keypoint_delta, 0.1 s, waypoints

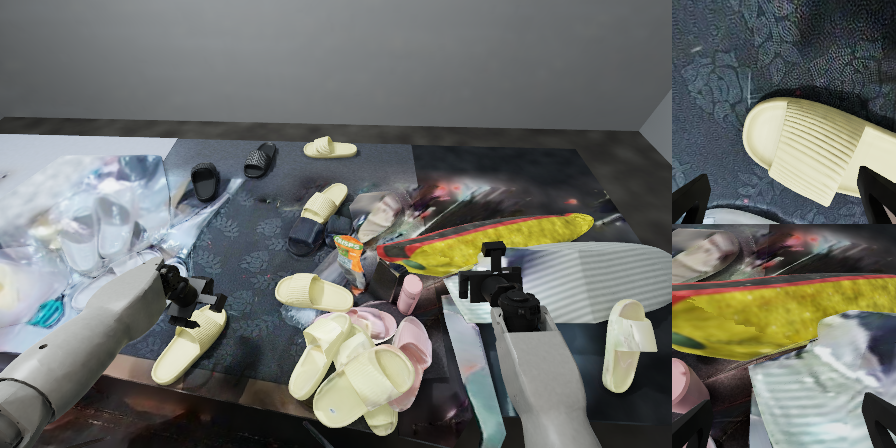R 350 694 444, 8 59 80, 99 -13 -1, 89. L -373 842 427, 12 98 12, -21 15 -97, 89. Base. Camera 989, -1 75 66, 100 1 0

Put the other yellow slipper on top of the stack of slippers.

R500500500500501500500501500 L490502499479498489508504491 B499500500
